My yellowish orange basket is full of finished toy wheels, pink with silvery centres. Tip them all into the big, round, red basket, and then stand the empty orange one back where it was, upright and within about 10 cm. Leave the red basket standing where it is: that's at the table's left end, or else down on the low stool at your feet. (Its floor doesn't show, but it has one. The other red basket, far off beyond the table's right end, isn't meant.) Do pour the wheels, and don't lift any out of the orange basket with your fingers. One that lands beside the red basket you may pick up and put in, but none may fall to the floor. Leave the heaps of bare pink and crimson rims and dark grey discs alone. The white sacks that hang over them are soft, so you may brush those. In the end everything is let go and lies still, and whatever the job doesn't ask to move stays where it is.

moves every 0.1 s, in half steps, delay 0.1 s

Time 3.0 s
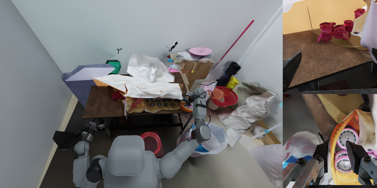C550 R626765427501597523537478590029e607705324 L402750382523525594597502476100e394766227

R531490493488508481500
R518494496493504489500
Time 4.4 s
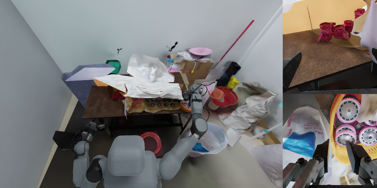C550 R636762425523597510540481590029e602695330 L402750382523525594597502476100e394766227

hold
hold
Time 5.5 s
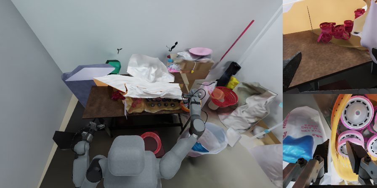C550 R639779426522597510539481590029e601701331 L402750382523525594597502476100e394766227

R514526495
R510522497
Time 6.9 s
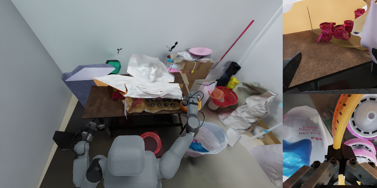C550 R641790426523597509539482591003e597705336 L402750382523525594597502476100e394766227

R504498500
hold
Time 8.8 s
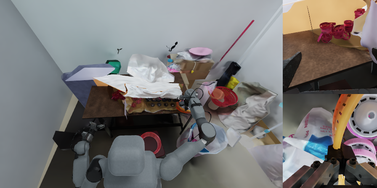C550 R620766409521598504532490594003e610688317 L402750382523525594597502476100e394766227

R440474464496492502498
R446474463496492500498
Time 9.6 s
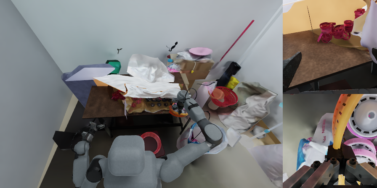C550 R598758394518598499524497597003e610673309 L402750382523525594597502476100e394766227

R442484462496494500498
R442484462496492500498e487462489
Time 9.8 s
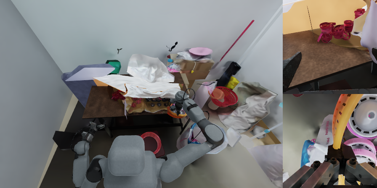C550 R591756389518598497523499597003e609669308 L402750382523525594597502476100e394766227

R440488460496492500498e485464492
R442492460496494500498
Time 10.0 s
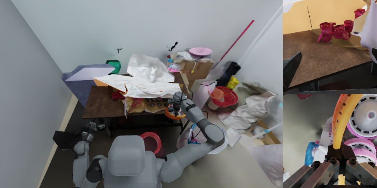C550 R585754385517598496521501598003e608665307 L402750382523525594597502476100e394766227

R442498460496494502498
R440500460496494502498
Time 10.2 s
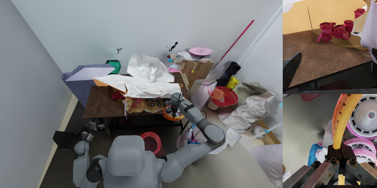C550 R580754380517598495519502598003e607663306 L402750382523525594597502476100e394766227

R438502460496494502498e483468496
R440506462498494502498e476458497
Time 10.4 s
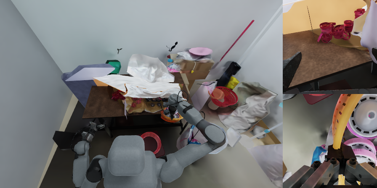C550 R573754376515599493518504598003e607662305 L402750382523525594597502476100e394766227

R448510461498496500498
R445514459496496502498
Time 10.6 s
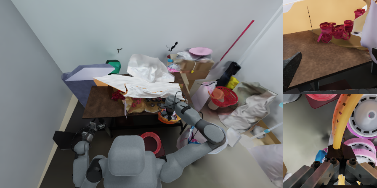C550 R567755373514599493516504599003e604657305 L402750382523525594597502476100e394766227

R448520461
R450526463500498502498e448440501
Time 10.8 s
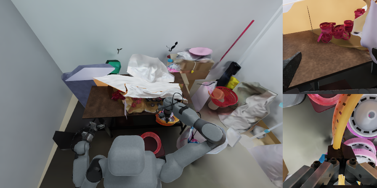C550 R561757369513599492515506599003e600652305 L402750382523525594597502476100e394766227

R454532463
R456536462498500502498
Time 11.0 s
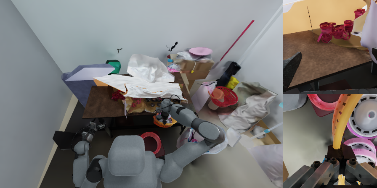C550 R555760365512599493515505599003e595646305 L402750382523525594597502476100e394766227

R454540465
R456544466498500502498e462476518
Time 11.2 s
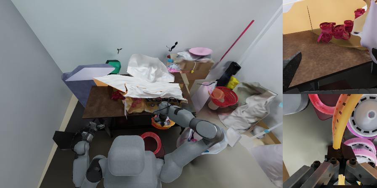C550 R550763362510599493516506599003e592644306 L402750382523525594597502476100e394766227

R460550466498500504498
R462554466
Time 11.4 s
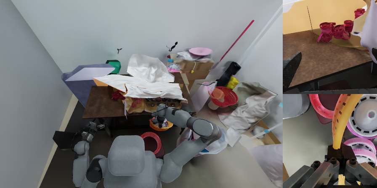C550 R546768360509599493516505599003e588642308 L402750382523525594597502476100e394766227

R460556468500502504498e475498531
R461558472500502504498e475502533
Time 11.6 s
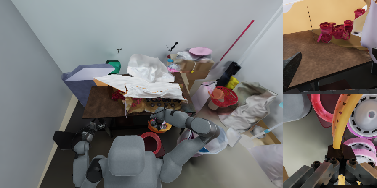C550 R543772357508599493517506598003e588642310 L402750382523525594597502476100e394766227

R465560471498502504498
R463560470498502504498
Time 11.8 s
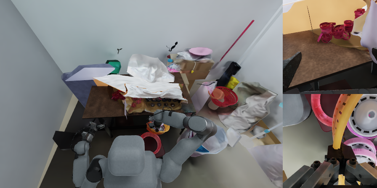C550 R538779355506600494518505598003e585643314 L402750382523525594597502476100e394766227

R459558470499504506498e474514543
R457558470499504506498e464508544
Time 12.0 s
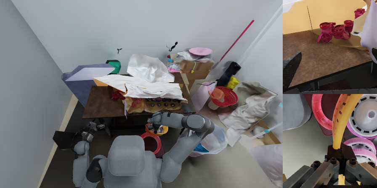C550 R535783353505600495519504598003e585645317 L402750382523525594597502476100e394766227

R461556472500504504498
R457556470498504504498
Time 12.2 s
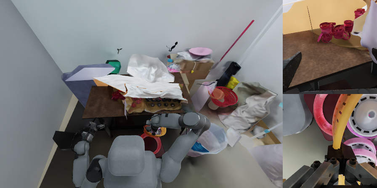C550 R530790351502600495522504598003e581646323 L402750382523525594597502476100e394766227

R453554469497504506498e457518551
R451554473497506506498e443512550
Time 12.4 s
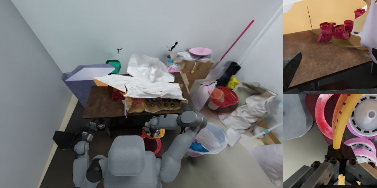C550 R525796348500600495524505597003e578649328 L402750382523525594597502476100e394766227

R455552475498508504498
R453550473497508506498
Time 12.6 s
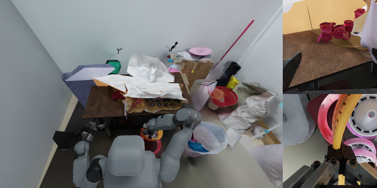C550 R520801346498600495527505596003e573651332 L402750382523525594597502476100e394766227

R445546474495508509498e448526546
R443544476497510508498e442524544
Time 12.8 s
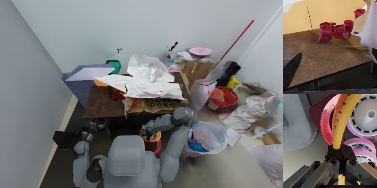C550 R517805345496600495529506596003e572654336 L402750382523525594597502476100e394766227

R446542482497512506498
R441540478495514507498
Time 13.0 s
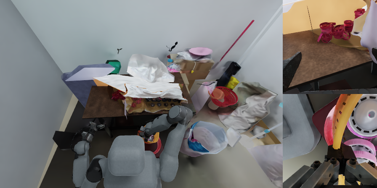C550 R510810342492599494534509594003e565657341 L402750382523525594597502476100e394766227

R436536481495514509498
R434534481495514509498
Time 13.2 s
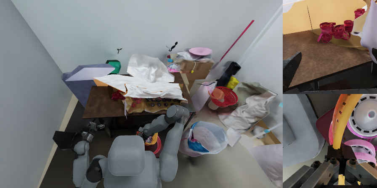C550 R506813341490599493537510592003e563660344 L402750382523525594597502476100e394766227

R432532481493516509498
R432530481493516509498e501568528
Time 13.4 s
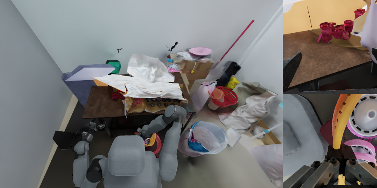C550 R498817339486599492544514589003e560667348 L402750382523525594597502476100e394766227

R430528483493516509498e511574525
R428526481491518511498
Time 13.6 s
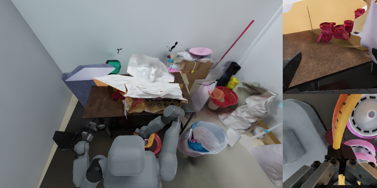C550 R493819338484598491547515587003e560671350 L402750382523525594597502476100e394766227

R455514489495510509498
R463514492497508506498
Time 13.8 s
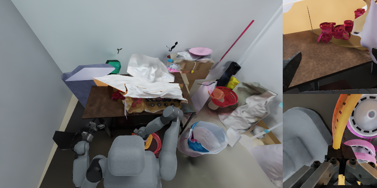C550 R485822336479597489553520583003e560678353 L402750382523525594597502476100e394766227

R457516490497510506498e509554511
R454516487495510507498e511560511
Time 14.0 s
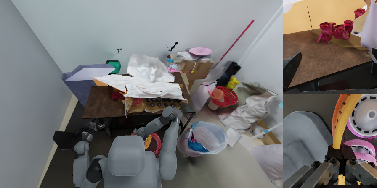C550 R482823336477597489555522581003e560682354 L402750382523525594597502476100e394766227

R469508489494508505498
R475506495496506502498
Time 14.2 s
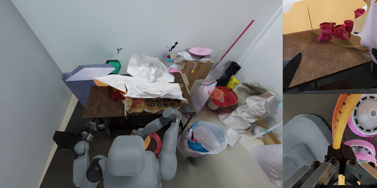C550 R478825334475596488557524579003e561687355 L402750382523525594597502476100e394766227

R475506495498506504498
R473508493498506504498e512538503
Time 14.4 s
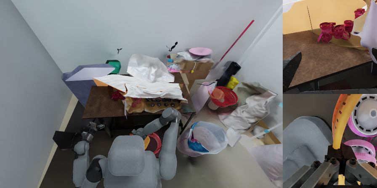C550 R476825334475596488558525577003e561688355 L402750382523525594597502476100e394766227

R479506492e516540500
R479504492496504504498
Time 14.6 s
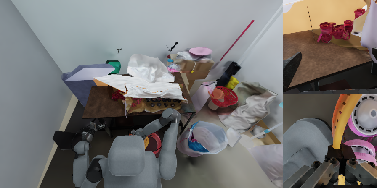C550 R475826334474596489559525577003e561691355 L402750382523525594597502476100e394766227

R481504494496504504498
R483506496498504502498
